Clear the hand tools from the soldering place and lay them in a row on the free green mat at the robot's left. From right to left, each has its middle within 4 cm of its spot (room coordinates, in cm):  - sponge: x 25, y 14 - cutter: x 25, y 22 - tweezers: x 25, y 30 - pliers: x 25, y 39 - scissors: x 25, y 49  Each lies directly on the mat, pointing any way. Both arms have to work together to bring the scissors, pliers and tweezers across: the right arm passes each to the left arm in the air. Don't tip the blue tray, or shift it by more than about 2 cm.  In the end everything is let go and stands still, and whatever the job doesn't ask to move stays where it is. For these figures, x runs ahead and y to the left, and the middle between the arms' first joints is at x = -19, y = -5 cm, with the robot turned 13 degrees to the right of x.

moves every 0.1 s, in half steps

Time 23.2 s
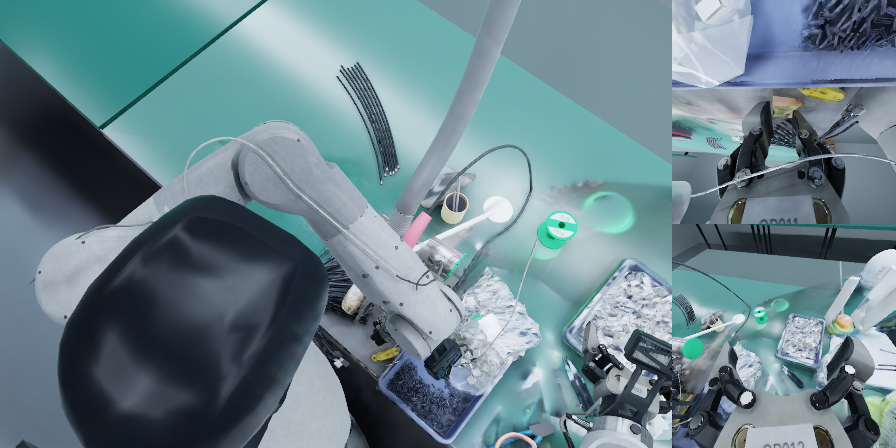C565 R607706299546527584587501452126e545754219 L521769322485596523429505430025e480665347

L500500500500500500521
L500500500500500500521
L500500503500500500514
L499500504
L499498504
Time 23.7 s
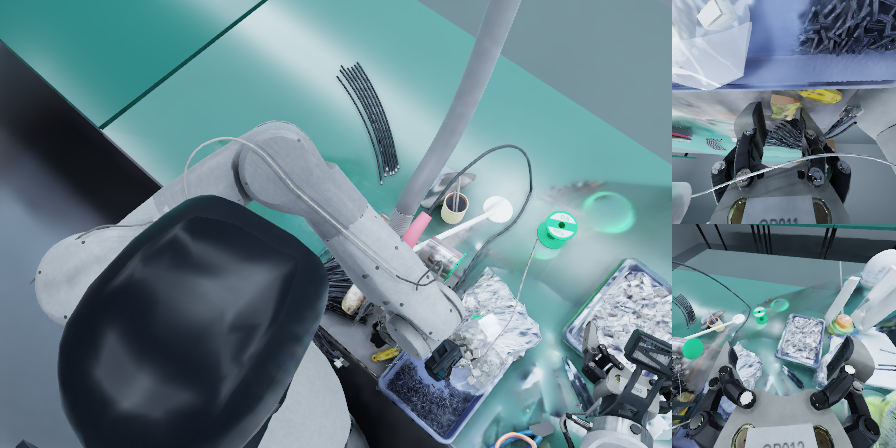C565 R607706299546527584587501452126e545754219 L521769322485596522429505430045e480665347

L499498504
L500500503
L499500504501508499500
L497500506500518497500
L493502504499520496500
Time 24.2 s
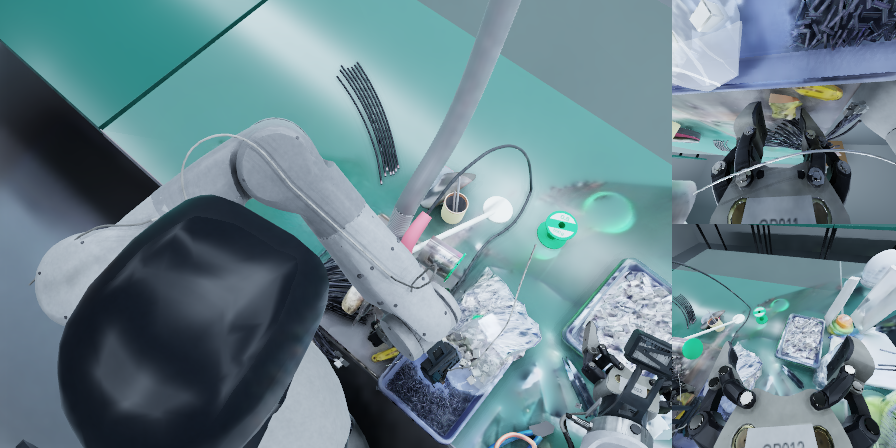C565 R607706299546527584587501452126e545754219 L521769322489597523424506436046e479664348

L492502506499520496500
L492502503499512499500
L492502503
L497502503
L497502503
L497502503
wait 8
L497502503500500500495
